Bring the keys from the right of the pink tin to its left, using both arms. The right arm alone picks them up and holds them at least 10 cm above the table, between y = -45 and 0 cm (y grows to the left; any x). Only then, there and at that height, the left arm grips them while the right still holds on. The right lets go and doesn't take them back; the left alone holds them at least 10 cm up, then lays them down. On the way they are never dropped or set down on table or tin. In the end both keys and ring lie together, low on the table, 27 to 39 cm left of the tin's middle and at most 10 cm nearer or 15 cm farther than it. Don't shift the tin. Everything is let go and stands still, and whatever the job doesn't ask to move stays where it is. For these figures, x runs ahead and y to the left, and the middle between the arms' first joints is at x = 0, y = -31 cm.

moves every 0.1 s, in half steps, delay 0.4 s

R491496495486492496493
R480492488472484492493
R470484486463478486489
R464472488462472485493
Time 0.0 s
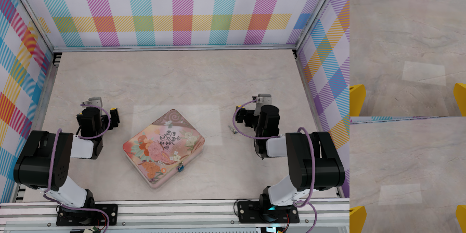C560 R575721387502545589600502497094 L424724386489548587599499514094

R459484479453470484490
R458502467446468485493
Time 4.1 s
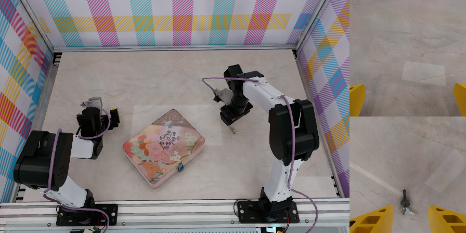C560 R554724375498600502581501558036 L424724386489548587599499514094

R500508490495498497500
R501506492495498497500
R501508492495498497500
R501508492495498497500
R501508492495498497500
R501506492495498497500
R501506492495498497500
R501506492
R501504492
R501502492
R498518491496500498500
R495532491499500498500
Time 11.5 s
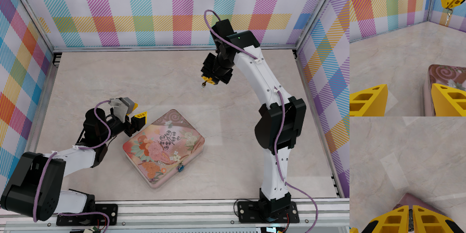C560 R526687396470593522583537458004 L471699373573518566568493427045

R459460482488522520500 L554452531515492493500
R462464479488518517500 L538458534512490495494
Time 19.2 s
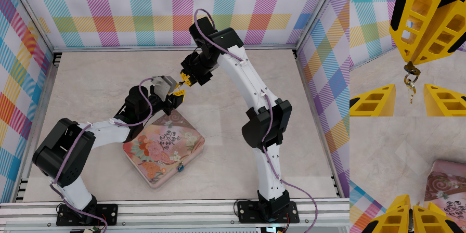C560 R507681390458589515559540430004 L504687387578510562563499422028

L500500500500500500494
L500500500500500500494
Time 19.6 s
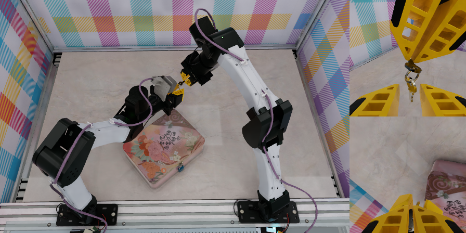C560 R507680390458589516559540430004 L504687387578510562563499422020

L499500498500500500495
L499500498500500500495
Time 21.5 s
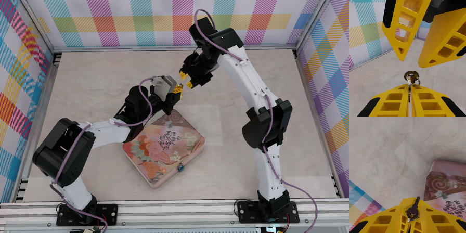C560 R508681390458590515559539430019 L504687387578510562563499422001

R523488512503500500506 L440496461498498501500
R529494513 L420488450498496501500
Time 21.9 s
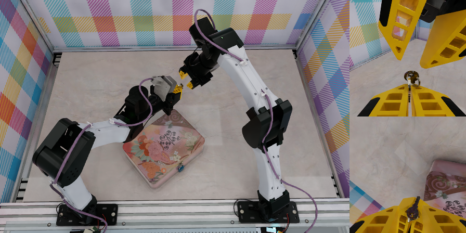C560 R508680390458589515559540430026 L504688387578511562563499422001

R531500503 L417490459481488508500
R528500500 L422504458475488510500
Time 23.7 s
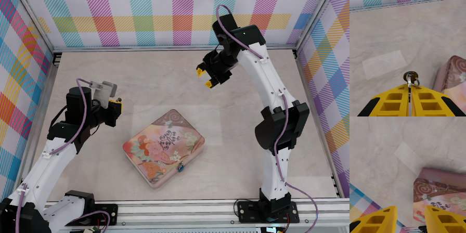C560 R523678389458590515559539429029 L450688371542556571590484459001

R505498503 L425536469469486513500
R505498503 L432536471470488511500
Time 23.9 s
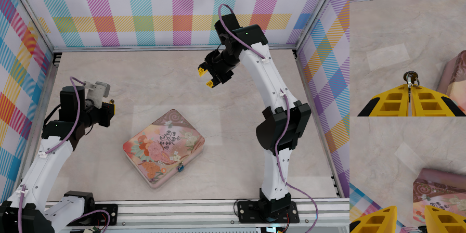C560 R524678389458590515559539429029 L443689370537562569592484466001

R507496505 L430542472469486513500
R507496505 L429544473469486513500
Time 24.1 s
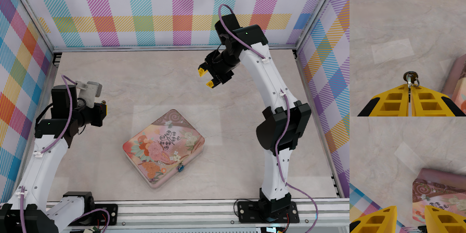C560 R524678389458590515559539429029 L437689369531566568595485472001

R507496505 L433544475472486513500
R507496505 L436552475470486514500
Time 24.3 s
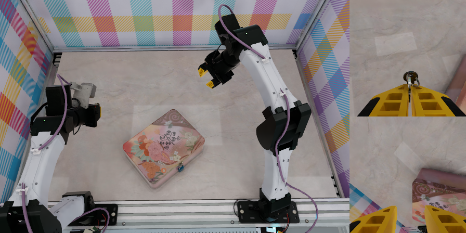C560 R524678389458590515559539429029 L431691368526572564596485478001

R507496505 L438558476470484514500
R505496503 L444554479472486513500
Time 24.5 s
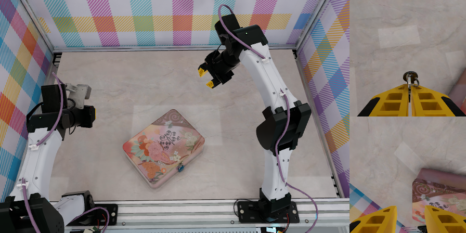C560 R524678389458590515559539429029 L426694367521577560598486483001

R503496503 L449564479472482513500
L455570480471482516500
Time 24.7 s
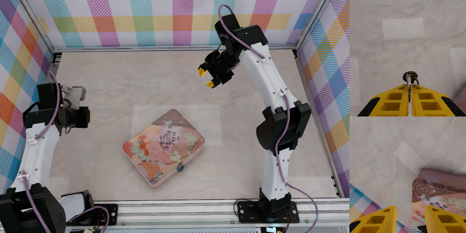C560 R524678389458590515559539429029 L420698366516582555599488489001

L461568481475482513500
L466580481479484509500
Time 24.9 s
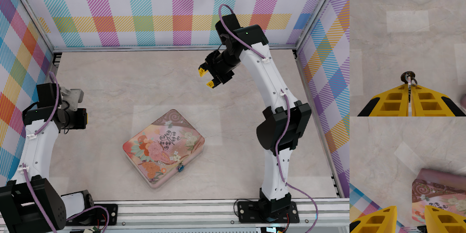C560 R524678389458590515559539430029 L416703365512586549599490494001

L473590483487488506500
L480580482493492504500
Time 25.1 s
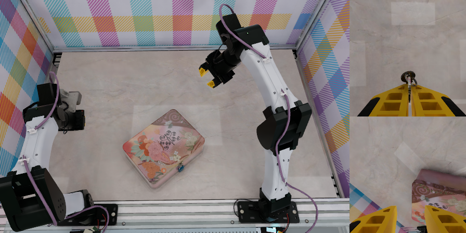C560 R524678389458590515559539430029 L413707365507590543600493498001

L484572487497494503500
L485562494
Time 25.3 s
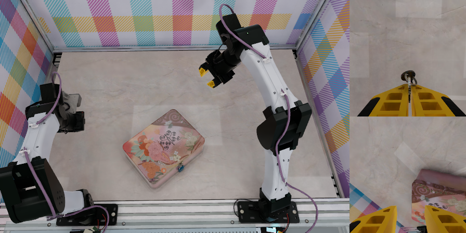C560 R524678389458590515559539430029 L410712364503593538600496502001

L488560492
L492558484
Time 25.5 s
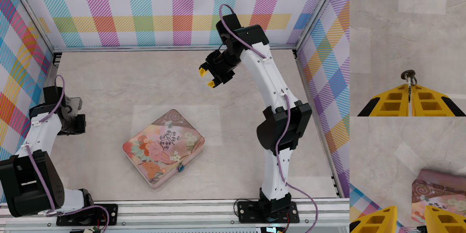C560 R524678389458590515559539430029 L409718363501594534600497504001

L493546479
L493538479
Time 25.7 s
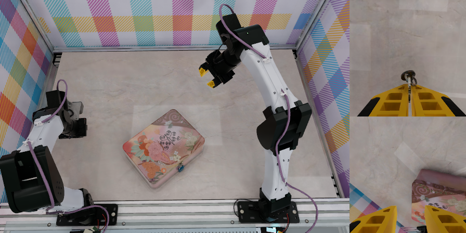C560 R524678389458590515559539430029 L409723363500594533600498505001

L493530479
L492526478
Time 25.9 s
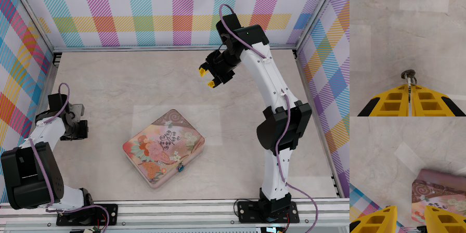C560 R524678389458590515559539430029 L408727363500594533600498505001

L493520479
L495518478
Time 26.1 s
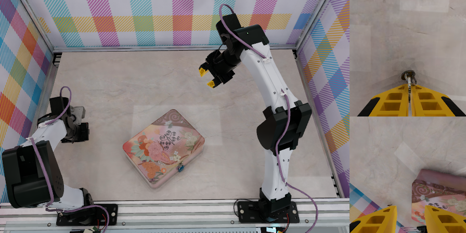C560 R524678389458590515559539430029 L409730362500594534600498506001

L498518478494498499525
L497518477494498499525
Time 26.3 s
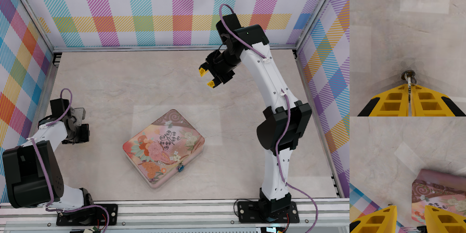C560 R524678389458590515559540430029 L408731362499594535600499506001

L497518477494498499515
L498518476494498499500
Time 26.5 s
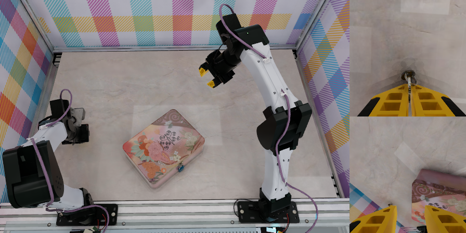C560 R524678389458590515559540430029 L408731362499593536600499506001

L498518476494498499500
L498518476493498498500
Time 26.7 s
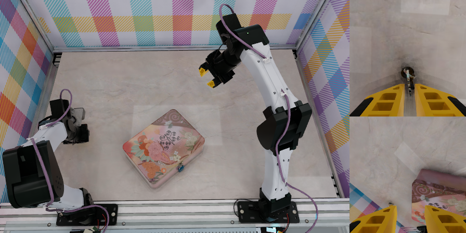C560 R524678389458589515559540430029 L408731362499593536600499506018

L500498469493498498510
L499476462494498499510
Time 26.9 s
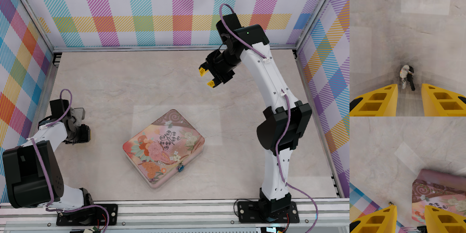C560 R524678390458589515559540430029 L408731362499593536600499506025

L500452453493498498506
L500432453
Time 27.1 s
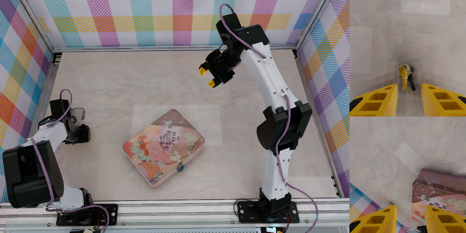C560 R524678390458589515559540430029 L408731362499593536600499506025

L498430457
L499448462
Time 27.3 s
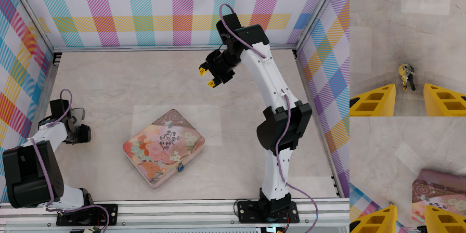C560 R524678390458589515559540430029 L408731362499593535600499506032

L501462457492500496500
L503470459490502498500
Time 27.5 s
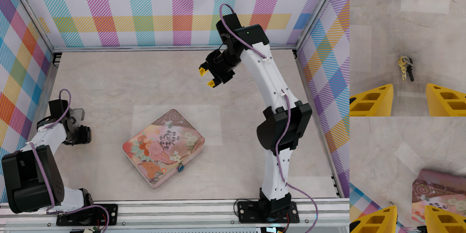C560 R524678390458589515559540430029 L408728360499594535600499507035

L502468465493502498500
L503468472
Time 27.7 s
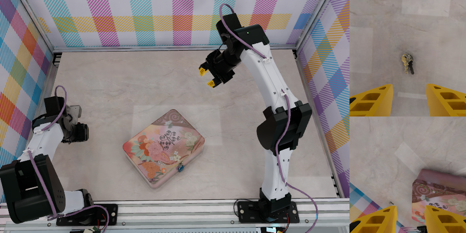C560 R524678390458589515559540430029 L408722360498593537600499507035

L501472473
L501474473
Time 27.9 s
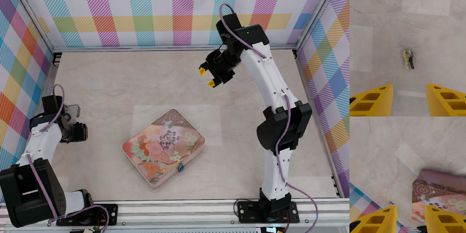C560 R524678390458589515559540430029 L408719358498593535600499508035

L502474475
L501472476
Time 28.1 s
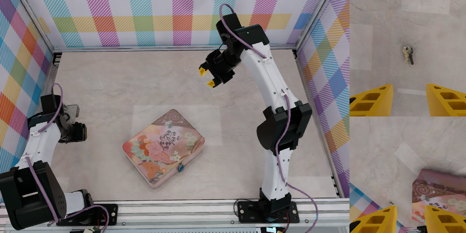C560 R524678390458589515559540430029 L408717357498594535600499508035

L499478477
L501482479
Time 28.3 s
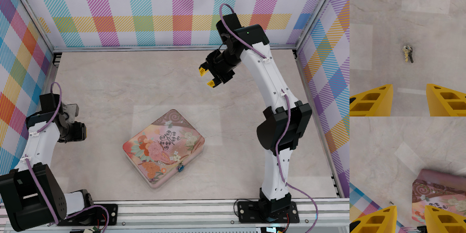C560 R524678390458589515559540430029 L408716357498594534600499508035

L501488479
L502488480
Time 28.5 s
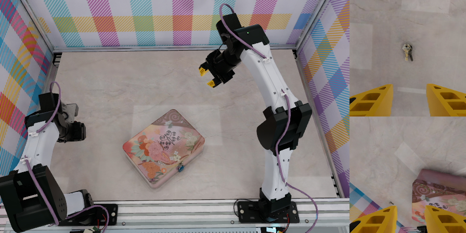C560 R524678390458589515559540430029 L408715356499594534600499508035

L500488482
L500488484
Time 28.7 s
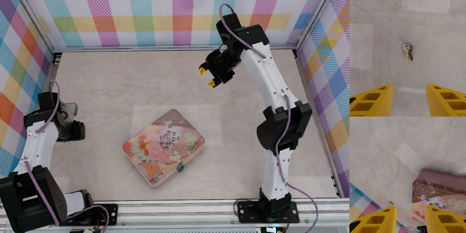C560 R524678390458589515559540430029 L408714356499594534600499508035

L500488484
L500488484
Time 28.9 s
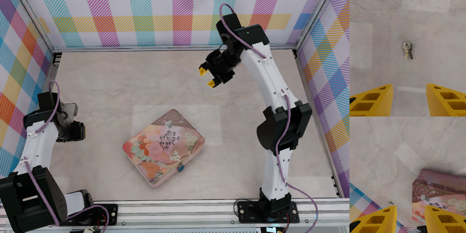C560 R524678390458589515559540430029 L408714356499594533600499508035

L500488484
L500488484
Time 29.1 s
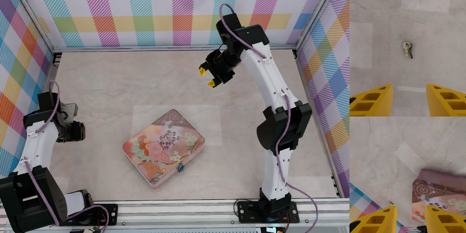C560 R524678390458589515559540430029 L408714355499594533600499508035

L500490487
L500494490
L502500493
L502500496
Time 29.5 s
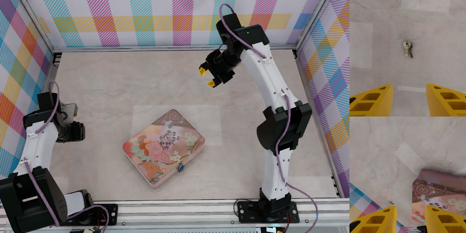C560 R524678390458589515559540430029 L408713355499594533600499508035

hold
hold
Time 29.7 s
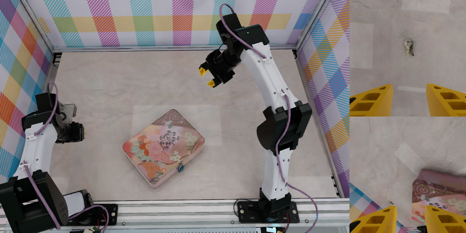C560 R524678390458589515559540430029 L408712354498594534600499508035

hold
hold
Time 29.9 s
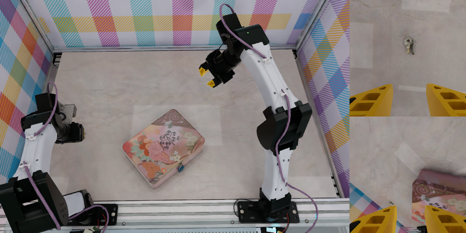C560 R524678390458589515559540430029 L408712354498594533600499507035

hold
hold
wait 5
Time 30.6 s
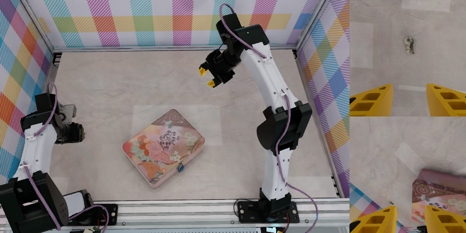C560 R524678390458589515559540430029 L408712353498594533600499507035

hold
hold
hold
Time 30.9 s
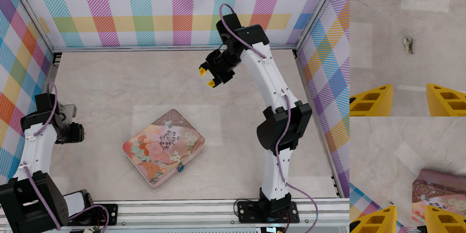C560 R524678390458589515559540430029 L408712353499594533600499507035

done
